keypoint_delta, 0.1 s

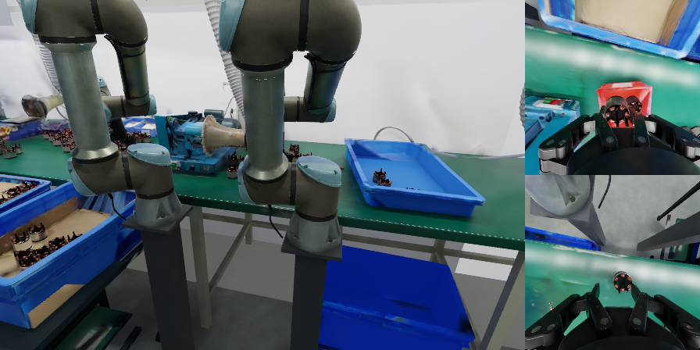R 38 441 1001, 0 100 1, -99 0 12, 67. L -579 411 1213, 2 93 37, -100 -1 8, 50. Camera 519, 0 40 92, 100 0 0

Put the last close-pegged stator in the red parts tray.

R480503502497499500506499499 L481503507505500494478500506
